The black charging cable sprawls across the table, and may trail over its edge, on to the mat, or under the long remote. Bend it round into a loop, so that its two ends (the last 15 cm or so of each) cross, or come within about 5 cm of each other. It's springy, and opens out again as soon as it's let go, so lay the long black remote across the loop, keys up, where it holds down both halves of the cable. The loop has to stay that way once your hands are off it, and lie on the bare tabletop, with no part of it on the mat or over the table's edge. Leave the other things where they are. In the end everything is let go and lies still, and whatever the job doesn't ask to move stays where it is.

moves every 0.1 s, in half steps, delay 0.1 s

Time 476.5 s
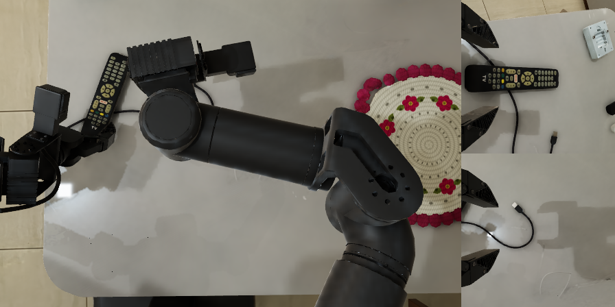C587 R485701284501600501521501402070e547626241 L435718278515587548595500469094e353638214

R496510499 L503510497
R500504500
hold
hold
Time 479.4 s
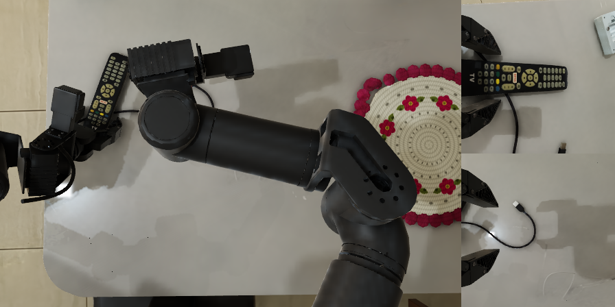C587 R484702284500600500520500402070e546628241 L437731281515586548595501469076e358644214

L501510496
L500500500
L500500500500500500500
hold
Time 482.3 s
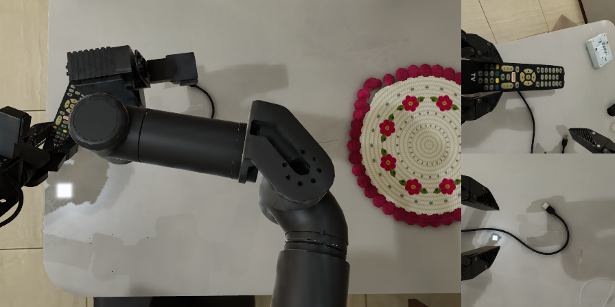C587 R461709284501600501515501401060e524633244 L421714270519585550594500465048e342630200

R465526493 L473500472
R474522495 L490502488
R475524499 L503502495
R474524495 L501502496
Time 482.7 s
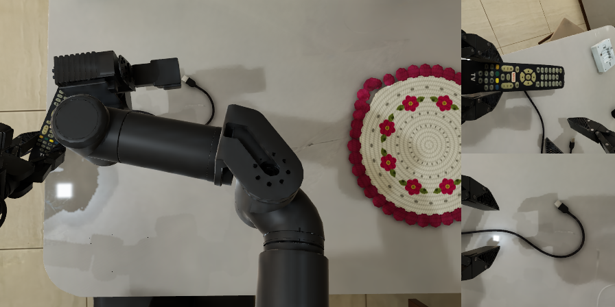C587 R455714284500600500514500401060e516636243 L416714266519585550594500465048e338626194

R478518496500502500500
R482514497e480518489
R484512496e485516490
R485514492
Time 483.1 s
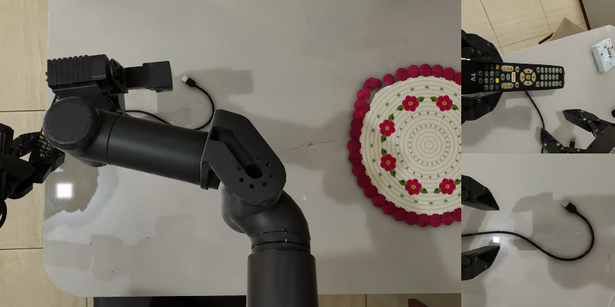C587 R452718284501600501513501401060e512639241 L416714265519585550593500465048e338626194

R486512496
R486510496
R486508496
R491504496
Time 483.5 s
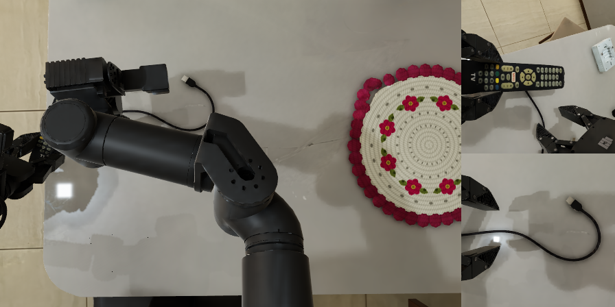C587 R450720283501600501513501401060e510640240 L416714265519585550593500464048e338626194

R495502497
R495500497
R495500497
R495500497
R495500497
hold
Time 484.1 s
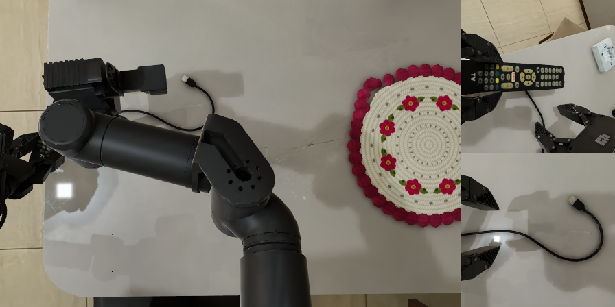C587 R449721283501600501513500401060e509640240 L416714265519585550593500464048e338626194

hold
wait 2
R500506500500500500491
R500512500500500500491
R502514499498500501493
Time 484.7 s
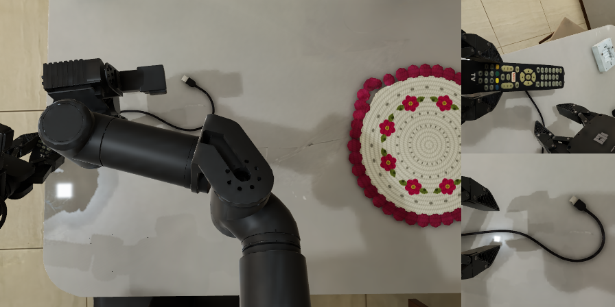C587 R449721283500600501513501401056e509641240 L416714265519585550593500464048e338626194

R500514500498500501489
R500514500500502500491
R499514498500500500493
R500514500500500500489
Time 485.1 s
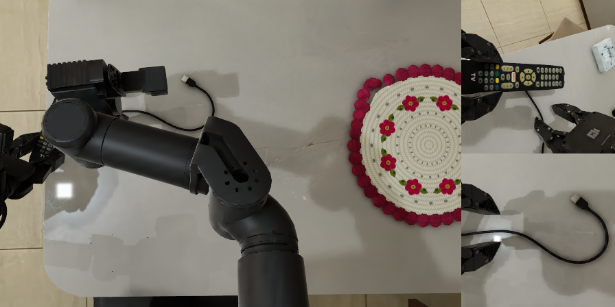C587 R449724283500600500513500401045e508642239 L416714265519585550593500464048e338626194

R502514501500500500491
R500514500500500500494
R499514498500500500490
R502514499500500500491
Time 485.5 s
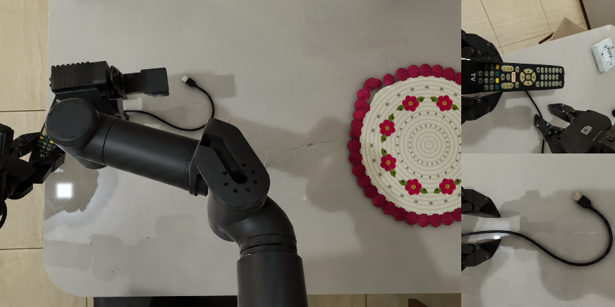C587 R449727283500600500513500401036e508643238 L416714265519585550593500464048e338626194

R502512501499500498493
R502510501
R502504506
R502502506
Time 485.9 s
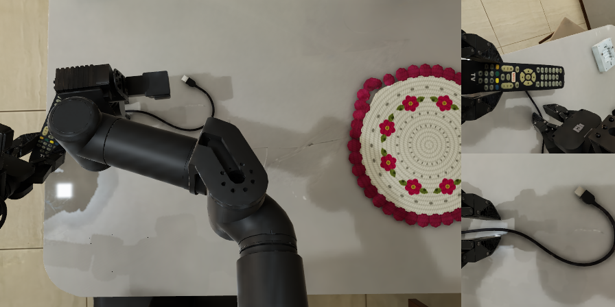C587 R449730282499600499513499401028e508642239 L416714265519585550593500464048e338626194

R501504504e499504498
R501506504e501506496
R500508500
R500508500
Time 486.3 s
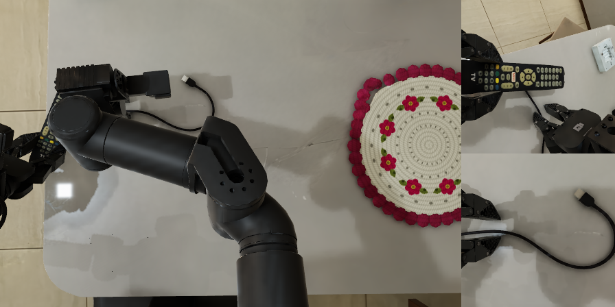C587 R449730283499600500513500401028e508642239 L416714265519585550593500464048e338626194

R500500500500500500500
hold
R502498499
hold
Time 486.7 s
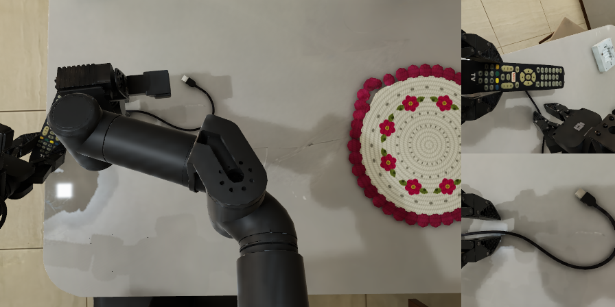C587 R448730283498600500513500401028e508641239 L416714265519585550593500464048e338626194

hold
R502498501
R502498501
R502498501
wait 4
R500500500500500500471
R500500500500500500471
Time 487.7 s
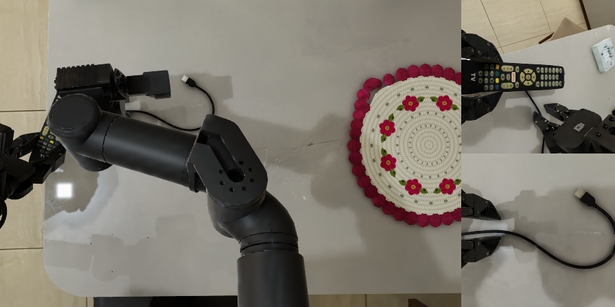C587 R449730283499600500513500401024e508641240 L416714265519585550593500464048e338626194

R500500500500500500480
hold
hold
hold
R502482499
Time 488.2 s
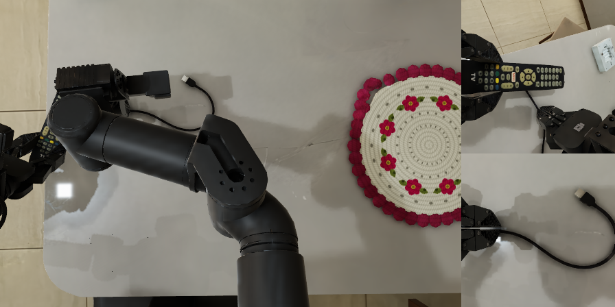C587 R449730283499600500513500401004e508640240 L416714265519585550593500464048e338626194

R504464499500496500496
R519472495500480500496
R535490490502466499496e564514499
R546500487501462498496e572524490
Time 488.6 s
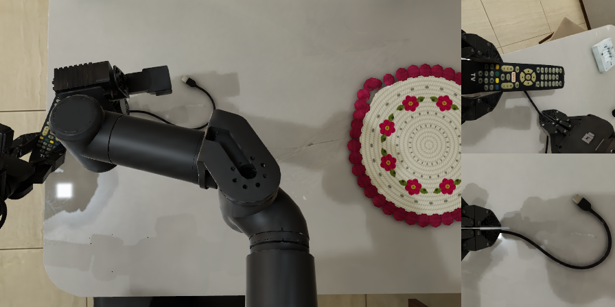C587 R451725282499600500522500403004e513639241 L416714265519585550593500464048e338626194

R540508474498464501496
R541504476500462500496
R544502479499462498496
R543500484501462498496
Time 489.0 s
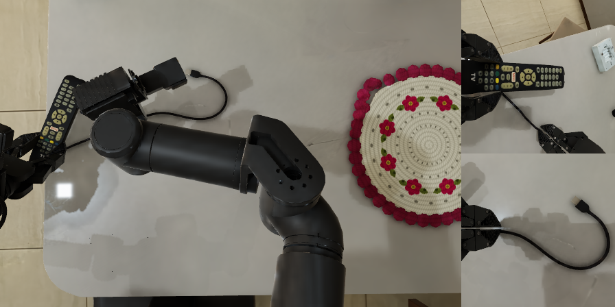C587 R460726278500600500548500412004e527640240 L416714265519585550593500464048e338626194

R544498486502462499496
R543500482500462500496
R541500484502462499496
R539500483502462499496
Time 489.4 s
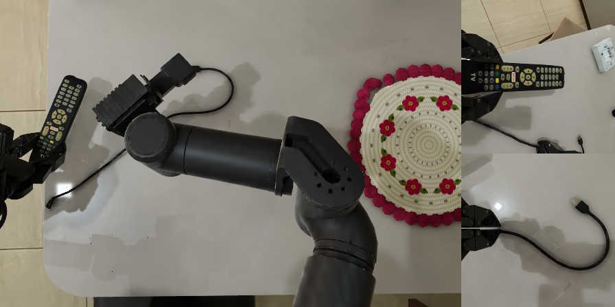C587 R468725274500600500571500429004e539637240 L416714265519585550593500464048e338626194

R538498481500462500496
R540498480500462500496
R541500482502462499496e544486488
R538500481502462499496
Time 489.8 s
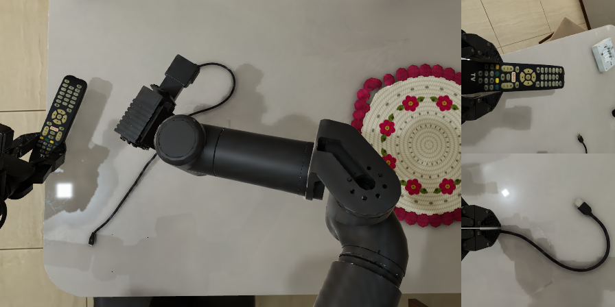C587 R476725269500600500587500452004e548633238 L416714265519585550593500464048e338626194

R537500477500462500496
R537500477500462500496
R538500479500462500496
R535500478500462500496
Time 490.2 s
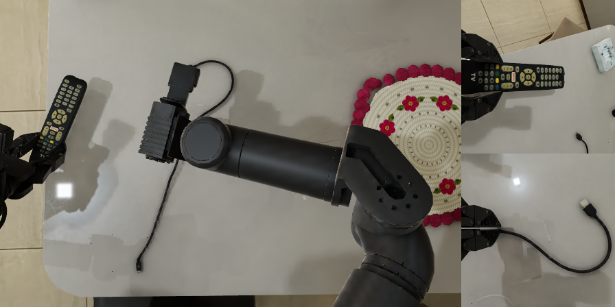C587 R483726264500600500598500478004e556629236 L416714265519585550593500464048e338626194

R536498480502462499496
R535498478500462500496
R537500475500462500496
R531500479500466500496 L532500501500512500490
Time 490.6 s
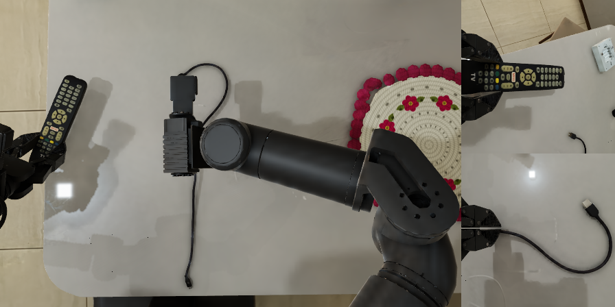C587 R490725259500600500600500506004e561625234 L416714265519585550593500464048e338627194

R527500478500470500496 L561500502501524502490
R522498483500474500496 L568496504502524499490
R522500481500474500496 L564496505502522499490
R522500481500472500496 L568498504500524500490
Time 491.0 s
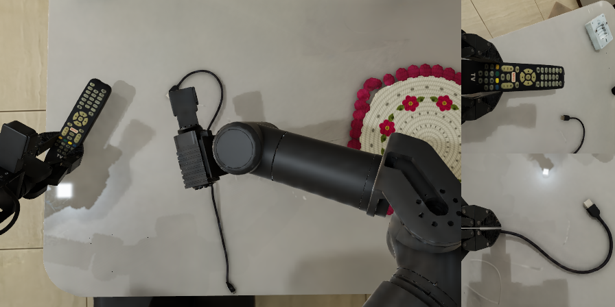C587 R496726255500600500596500527004e564623232 L427714265526585547588500452048e342630200

R522500481500476500496 L565498502500524500490
R522500483500476500496e515500487 L564498505502524499490
R523502479500472500496 L568498504502526499490
R517502479501476502496 L564498505500522500490
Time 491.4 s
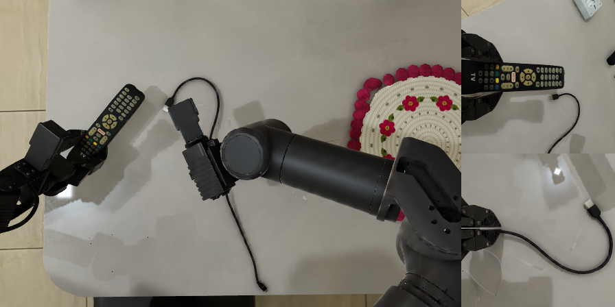C587 R501726252500600501589499545004e567621231 L440714265534584541578500437048e347634208

R522502473498472501496 L533498505501510502490e522516521
R529504469498464501496 L509498504e507512502
R531502470500462500496
R529502471500466500496
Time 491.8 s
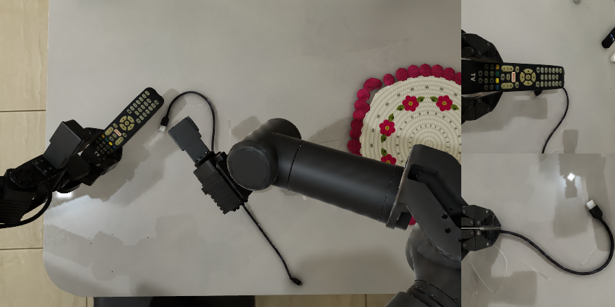C587 R505726246500600500577500564004e569620228 L446714265536585539573500432048e351636212

R517500481500478500496
R514502484500482500496
R514502484500480500496
R516502483500482500496
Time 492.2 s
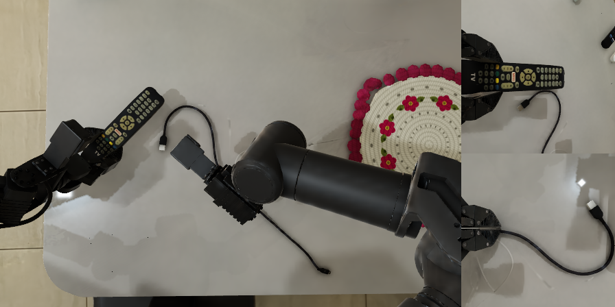C587 R509727242500600501564500577004e572619226 L447714265536585539573500432048e351636212

R513500486500484500496
R508500492498490501496
R505506495498494501496
R505512496500496500496
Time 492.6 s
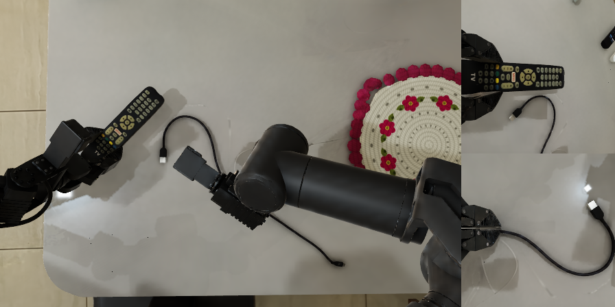C587 R511727240499600500557500582004e573619225 L446714265536585539573501432048e351636212

R506514492499496498496
R504512491
R501508496
R501504498
